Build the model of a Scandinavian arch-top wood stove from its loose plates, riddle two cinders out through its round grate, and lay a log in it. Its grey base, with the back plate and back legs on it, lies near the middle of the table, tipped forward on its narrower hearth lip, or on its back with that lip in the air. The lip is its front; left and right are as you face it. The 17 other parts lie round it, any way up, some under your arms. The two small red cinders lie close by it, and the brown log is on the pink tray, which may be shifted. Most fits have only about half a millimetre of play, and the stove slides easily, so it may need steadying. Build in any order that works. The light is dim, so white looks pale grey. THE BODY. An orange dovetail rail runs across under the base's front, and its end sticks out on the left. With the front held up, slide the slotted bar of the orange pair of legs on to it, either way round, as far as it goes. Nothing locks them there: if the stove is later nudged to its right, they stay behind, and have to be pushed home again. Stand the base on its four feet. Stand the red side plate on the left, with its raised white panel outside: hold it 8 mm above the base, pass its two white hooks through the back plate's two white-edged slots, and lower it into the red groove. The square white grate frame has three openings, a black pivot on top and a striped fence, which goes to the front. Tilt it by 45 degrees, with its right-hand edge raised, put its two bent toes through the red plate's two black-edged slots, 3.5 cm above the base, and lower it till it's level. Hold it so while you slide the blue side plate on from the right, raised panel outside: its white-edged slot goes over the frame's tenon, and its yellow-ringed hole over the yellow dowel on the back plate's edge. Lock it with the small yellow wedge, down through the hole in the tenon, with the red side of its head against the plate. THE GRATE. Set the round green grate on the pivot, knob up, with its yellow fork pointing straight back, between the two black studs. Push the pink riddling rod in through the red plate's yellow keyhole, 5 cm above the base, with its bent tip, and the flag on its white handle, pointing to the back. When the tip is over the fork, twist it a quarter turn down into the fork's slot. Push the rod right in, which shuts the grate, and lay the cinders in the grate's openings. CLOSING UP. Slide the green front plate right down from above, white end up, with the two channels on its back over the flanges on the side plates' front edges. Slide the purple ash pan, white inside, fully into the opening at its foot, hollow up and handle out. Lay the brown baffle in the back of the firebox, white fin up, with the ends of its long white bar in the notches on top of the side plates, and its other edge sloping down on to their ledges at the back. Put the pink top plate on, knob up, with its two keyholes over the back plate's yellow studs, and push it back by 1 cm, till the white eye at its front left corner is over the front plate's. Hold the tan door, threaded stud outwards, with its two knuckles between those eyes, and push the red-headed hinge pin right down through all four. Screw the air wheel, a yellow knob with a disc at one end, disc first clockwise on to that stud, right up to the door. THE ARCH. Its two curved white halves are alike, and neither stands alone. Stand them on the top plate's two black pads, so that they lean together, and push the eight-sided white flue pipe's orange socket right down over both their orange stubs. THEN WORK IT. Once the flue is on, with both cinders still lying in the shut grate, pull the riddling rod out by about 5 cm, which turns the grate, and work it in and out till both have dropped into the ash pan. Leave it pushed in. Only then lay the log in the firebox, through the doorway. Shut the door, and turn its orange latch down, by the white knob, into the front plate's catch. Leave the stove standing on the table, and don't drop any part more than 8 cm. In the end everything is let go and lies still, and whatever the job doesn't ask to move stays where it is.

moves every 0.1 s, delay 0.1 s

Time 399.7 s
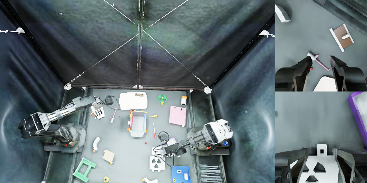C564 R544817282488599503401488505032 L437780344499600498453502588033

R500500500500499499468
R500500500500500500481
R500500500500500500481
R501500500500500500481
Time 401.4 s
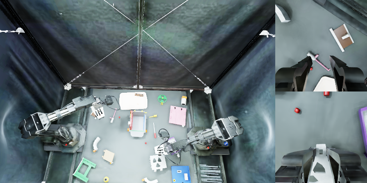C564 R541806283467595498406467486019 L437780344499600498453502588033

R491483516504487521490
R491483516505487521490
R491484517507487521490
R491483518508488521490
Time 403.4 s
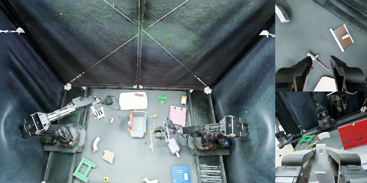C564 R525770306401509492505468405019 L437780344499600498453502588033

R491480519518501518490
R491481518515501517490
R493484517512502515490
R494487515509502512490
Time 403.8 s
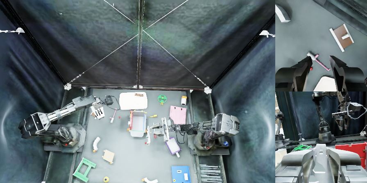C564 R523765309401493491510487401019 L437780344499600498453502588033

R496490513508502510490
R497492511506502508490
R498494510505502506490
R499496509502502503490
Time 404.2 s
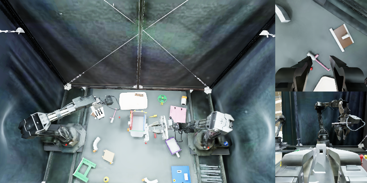C564 R522762311402483490511497401019 L437780344499600498453502588033

R499498507
R499499507
R500500506
R500499506
R500499506
R500499506
R500499507
R500499506
R500500505
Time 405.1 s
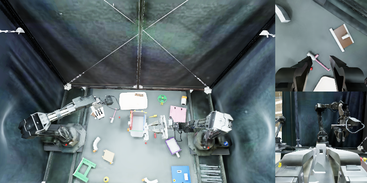C564 R522762312402482490511499401019 L437780344499600498453502588033

R500500505
R500500504
R500500504
R500500505
R500500504
R500500505
R500500504
R500500505
R500500504
R500500505
R500500504 L504500498501501496500
R500500504 L507500496502503493500
R500500505 L513499492504505488500
R500500505 L516500488505507486500
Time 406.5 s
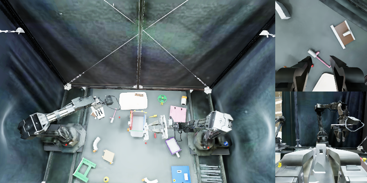C564 R522762312402481490511499401019 L439779344505600500454502589033

R500500504 L521500484507508482500
R500500504 L525500482507509480500
R500500505 L528499480507510478500
R500499504 L530499479506510478500
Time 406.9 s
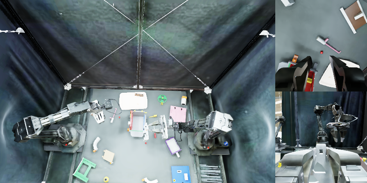C564 R522762312402482490511499401019 L448778339527596507464504593033

R500499504 L532499478506509477500
R500499504 L534499477505510477500
R500499504 L536499475505510477500
R500499504 L538498474504509477500
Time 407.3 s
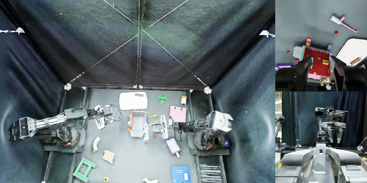C564 R522762312402481490510499401019 L463777331557582509478505597033

R500499504 L542497472504509476500
R501500503 L545498470504509476500
L549499468504508477500
L551498466503506476500
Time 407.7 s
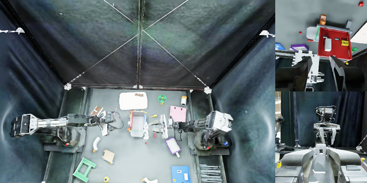C564 R522761313402481491510499400019 L480775321579561505490505599033

L553498464504505476500
L554497463505504476500
L546497469505501479500
L541494475505500481500
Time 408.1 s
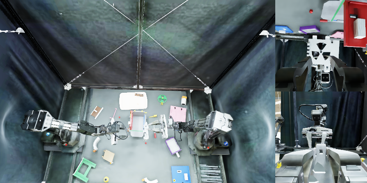C564 R522761313402481491509499400019 L497775310592540503496502600033

L533493482504499484500
L527493486504499486500
L520493490503499489500
L515494491502499492500
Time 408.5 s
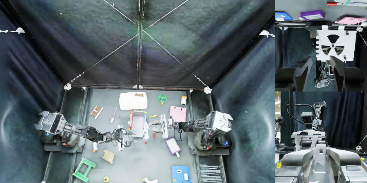C564 R522762313402481491509499400019 L509773303597522505495498600033

L508495496501499495500
L504495498501499497500
L502495500
L501496499
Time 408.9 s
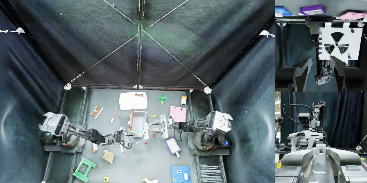C564 R522762313402481491509499400019 L511773302598519506494498600033

L500496500
L500496500
L500496500
L500496500
L500496500
L500496500
L500496500
L500496500
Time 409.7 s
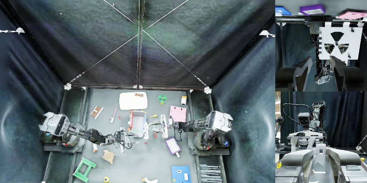C564 R522762313402481491509499400019 L511773302598518507494498600033

L500497500
L500497499
L500497499
L500497499
L500497500
L500497500
L509500502
L517501504
L515502505
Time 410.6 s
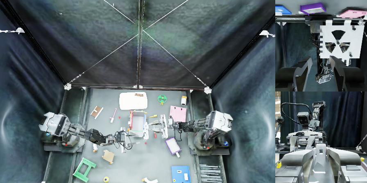C564 R522762313402481491509499400019 L514772301598517505495496600033

L513502507
L514502506
L510502505
L509502505
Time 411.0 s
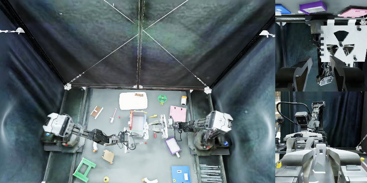C564 R522762313402481491509499400019 L517773301598517505495496600033

L510501506
L509501506
L508501506
L508501506
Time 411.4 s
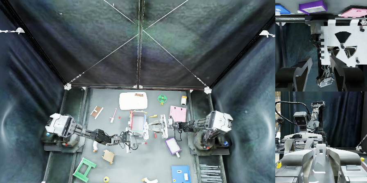C564 R522762313402481491509499400019 L520774301598517505495496600033

L509501506
L506501506
L503500506
L501499504
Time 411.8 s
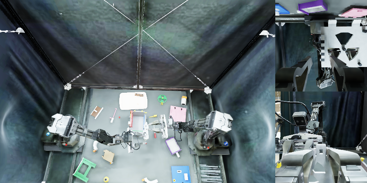C564 R522762313402481491509499400019 L522774302598517505495496600033

L501499502
L501499502
hold
L501499502
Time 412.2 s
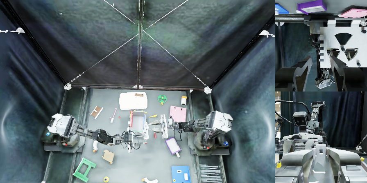C564 R522762313402481491509499400019 L522774302598518506494497600033

hold
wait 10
L500500500500500500467
L500500500500500500467
L500500500500500500481
